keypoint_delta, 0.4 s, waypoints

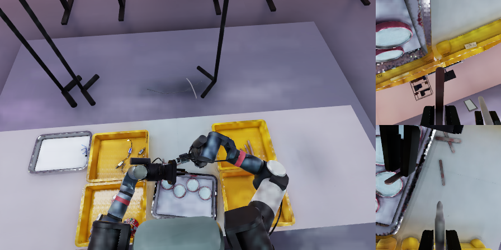R 24 1079 416, -26 95 17, -29 -25 92, 10. L -39 1133 355, 88 46 15, 3 -37 93, 7. Camera 1274, -1 87 49, 100 1 0

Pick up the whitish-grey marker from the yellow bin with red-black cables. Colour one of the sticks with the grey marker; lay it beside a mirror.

R501500500496498508502502490 L513512478471552485460551503
